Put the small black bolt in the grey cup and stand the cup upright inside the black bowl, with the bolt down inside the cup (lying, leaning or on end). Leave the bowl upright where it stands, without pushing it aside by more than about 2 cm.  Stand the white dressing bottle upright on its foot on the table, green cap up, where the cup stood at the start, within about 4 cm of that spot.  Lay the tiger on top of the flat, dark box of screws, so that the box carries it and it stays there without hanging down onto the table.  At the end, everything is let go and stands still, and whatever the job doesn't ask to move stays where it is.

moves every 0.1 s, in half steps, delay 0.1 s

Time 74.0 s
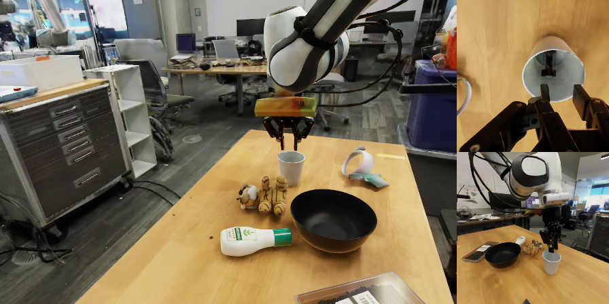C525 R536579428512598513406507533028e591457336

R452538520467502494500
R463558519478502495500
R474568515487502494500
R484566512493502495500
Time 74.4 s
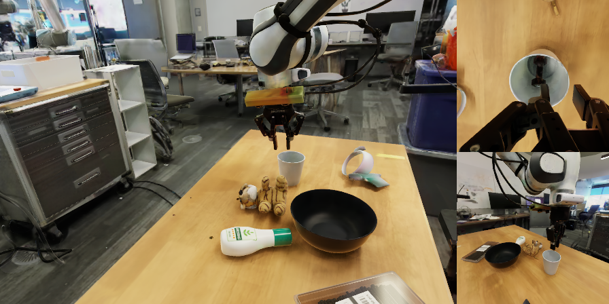C525 R531580429512599498406512532028e590463343

R490552509495500496500
R492542508
R492536508
R494534508
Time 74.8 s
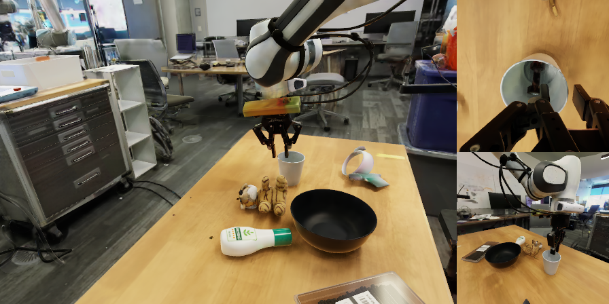C525 R531586429513599496406514532028e587467345

R494536508
R493538510
R492538509
R491534511
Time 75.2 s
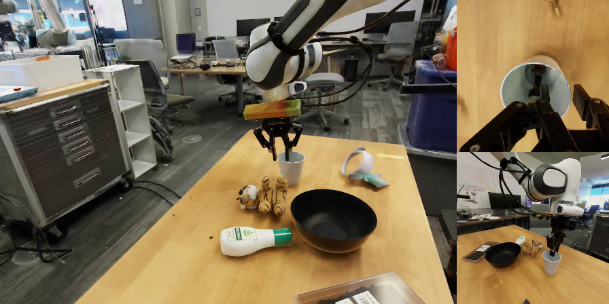C525 R531588429514599495406515531028e587468346

R490528513
R489524515
R489522515
R490520513502502501472
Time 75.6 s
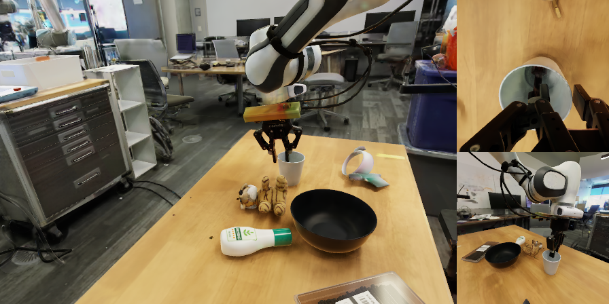C525 R531590429514599494406515531028e587469346

R493516510500502500472
R496510505501502498474
R497502501501502498484
R499498497500502500493
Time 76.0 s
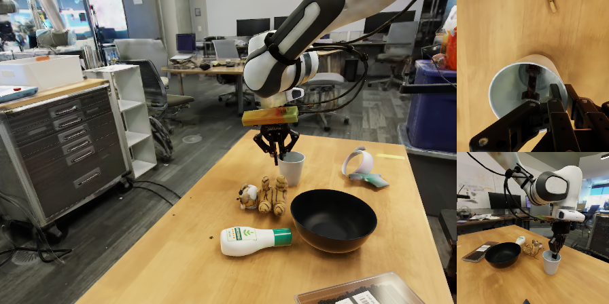C525 R530592431514599495406515531006e586472348

R502496496500502500495
R502496496500502500495
R502496496500502500495
R502496496
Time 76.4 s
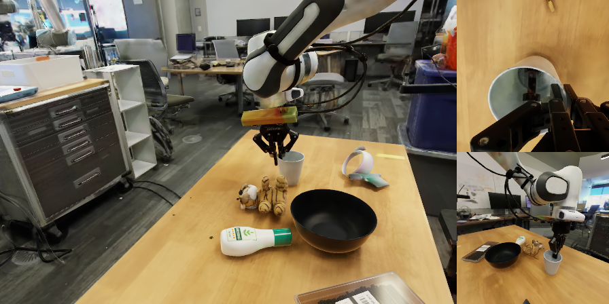C525 R530593431514599495406515532005e586472348

R502496496
R502496496
R502496496
R502496496
R502496496
R502496496
R502496496
R502496496
R502496496
R503498497
R503498497
R504500495
R504500495
R503500497
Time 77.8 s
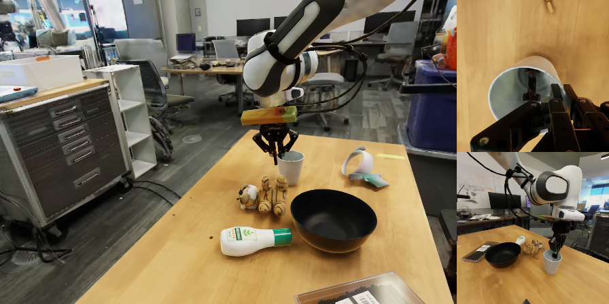C525 R530592431513599495406514532005e586472348

hold
hold
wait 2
R501472498
R502446496
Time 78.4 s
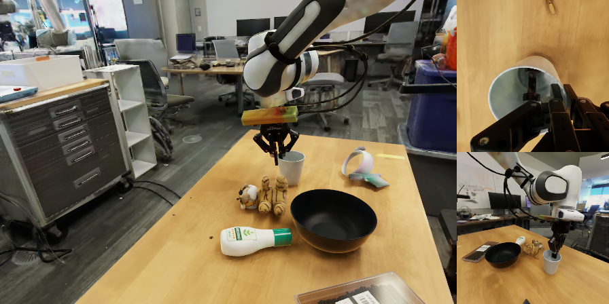C525 R530592430513599495406514532005e586471347

R507406475
R514376454
R523358427
R530352411
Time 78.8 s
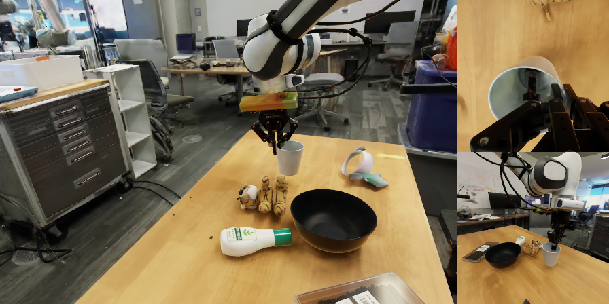C525 R528580427512599495406513532005e589464344

R537374385
R543396368
R548438351
R552470342
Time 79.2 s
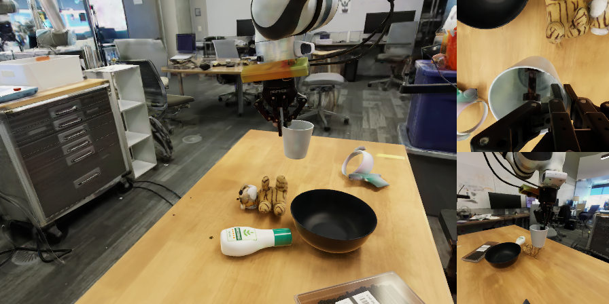C525 R530562411512599495406513532005e599450333

R550514345
R545544354
R538572375
R530588391
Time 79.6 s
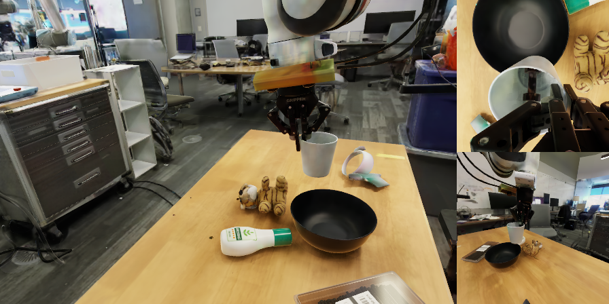C525 R536563386514599493406516532005e609441324

R521580422
R514568447
R504536480505502502495
R497514503
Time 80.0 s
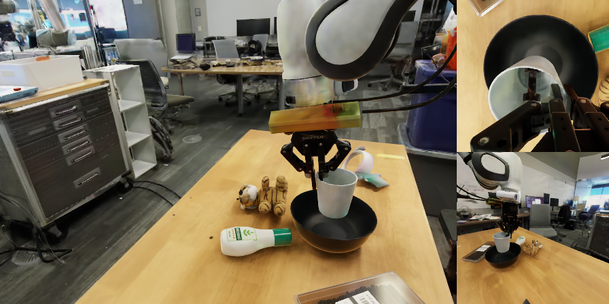C525 R540576371515599493406516531005e610440321

R491498516
R487494520
R487492520
R487492520
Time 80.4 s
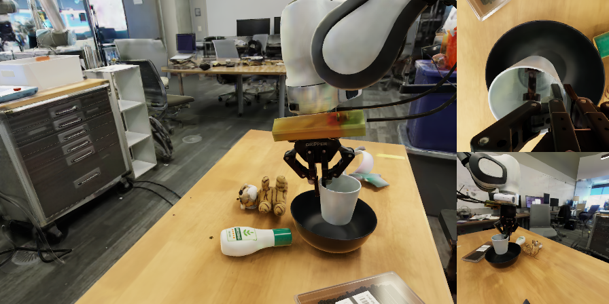C525 R541578370515599493407516532005e610440321

R490494518
R493494516
R496496514
R497498512
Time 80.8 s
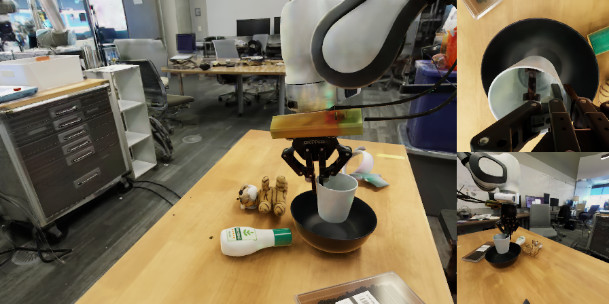C525 R540577371513599494407514533005e611440321

R499500506
R501502503
hold
hold
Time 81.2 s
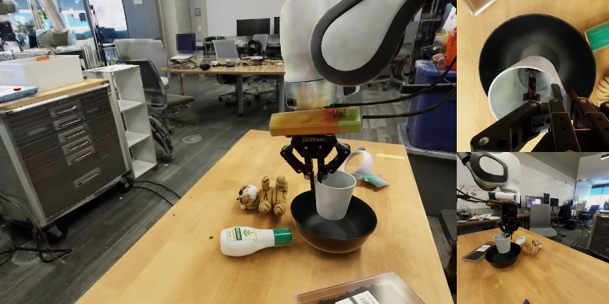C525 R539577372513599495407514533005e611440321

hold
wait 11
R500520500
R501538503
R499540502
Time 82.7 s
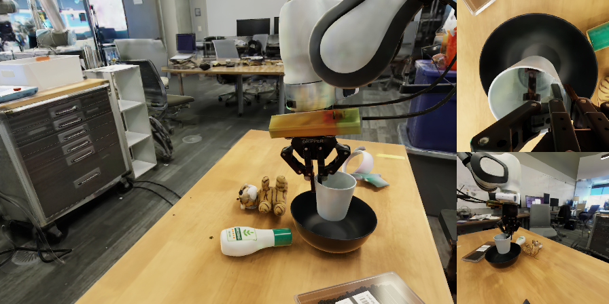C525 R540578372514599495407515533005e610440321

R497544503
R489542504
R488540503
R486536503499500506495
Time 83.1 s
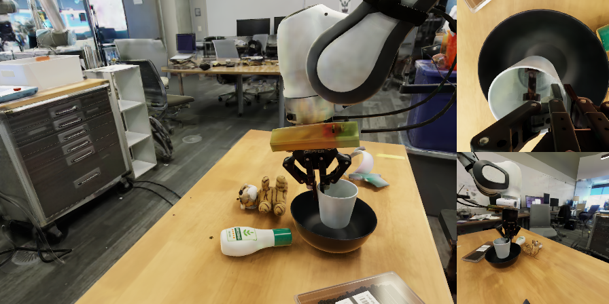C525 R541583372517598495407517533005e606442322

R485526500499498506495
R485524500499498508495
R484522497499498508495
R484524497499498508495
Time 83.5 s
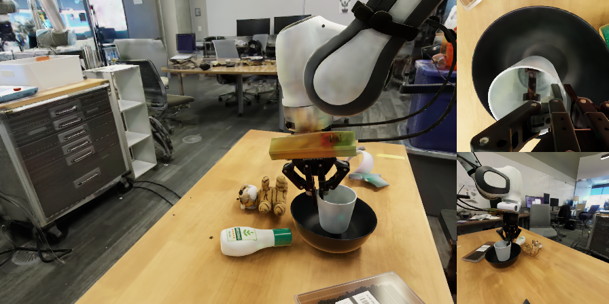C525 R542587373518598495407518533005e603444323

R486526498499498508495
R486522498499498508495
R486516498499498508495
R486510498499498508495
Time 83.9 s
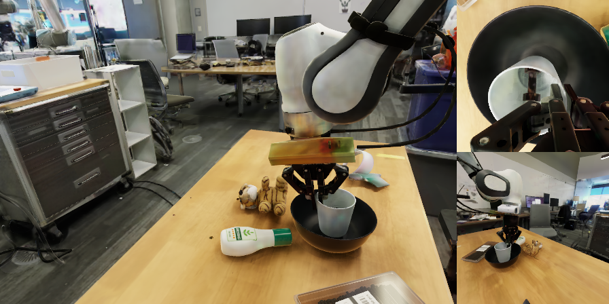C525 R541589373518598496408518534005e602445323

R486508496498498510495
R486506496498498510495
R486506496498498510525
R493506497498498505525
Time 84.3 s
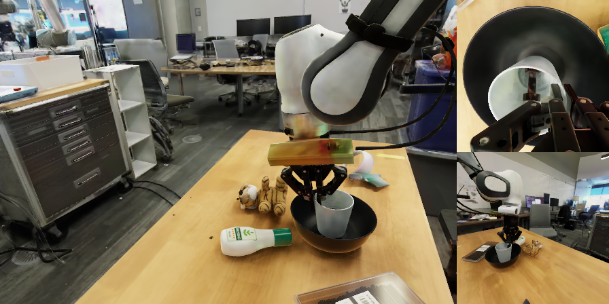C525 R540590373516599495407517533005e601445323

R499506497498498504524
R502504496499498502515
R503504497499500502507
R504502495
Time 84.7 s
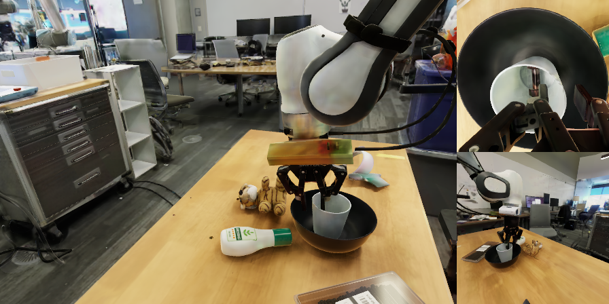C525 R539590373514599495407515532030e601445323

R503500497
hold
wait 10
R500472500
R500446500500498500500
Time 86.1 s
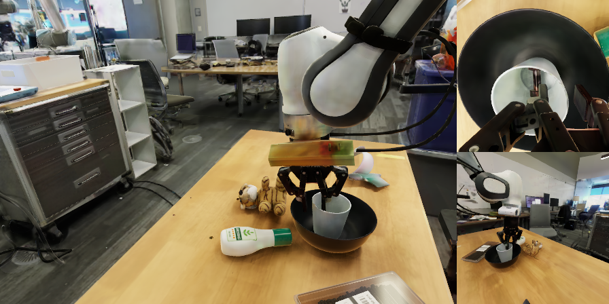C525 R539591373514599495407515532030e602445323

R493428506496482498500
R492420514493468495500
R482430527490446493507
R472446540488430493507
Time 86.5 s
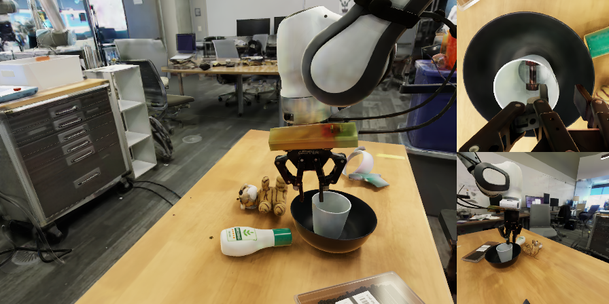C525 R537582373512599494404513523031e605443323

R463464549489420491510
R458476551487414490500
R454488554488412488508
R451494557488410488505
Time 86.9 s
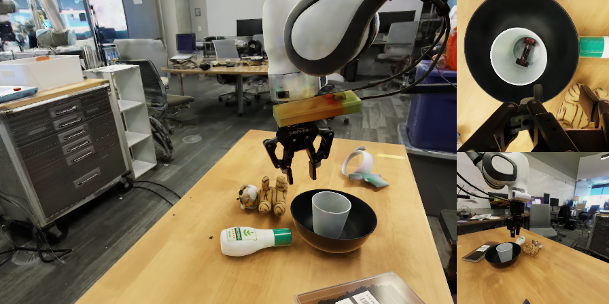C525 R532574377513599493402512483042e606443324

R449496561488410488508
R449496561488410488500
R447496562486410487508
R447494560486410487500
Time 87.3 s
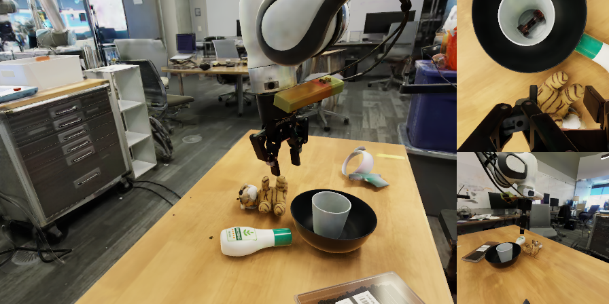C525 R525571383517598493420509441051e601447328

R447494562488410488508
R447496562488410488500
R449496561488414488508
R450496559488416488500
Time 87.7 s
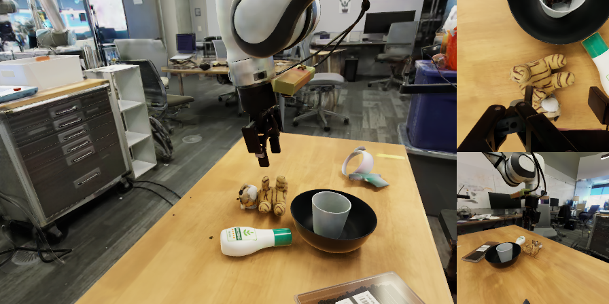C525 R518568390520598495455505411059e595452332

R458498551490428487505
R465502546494440489500
R477506533496462489500
R487510525500480491500
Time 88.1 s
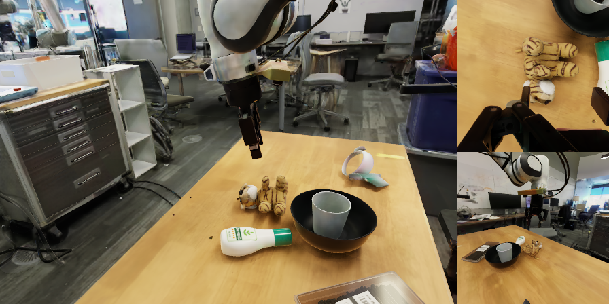C525 R512566395522598498489500401065e591457336

R496510520502490490500
R501510518502496490500
R503510514502498490500
R503510512502498490500
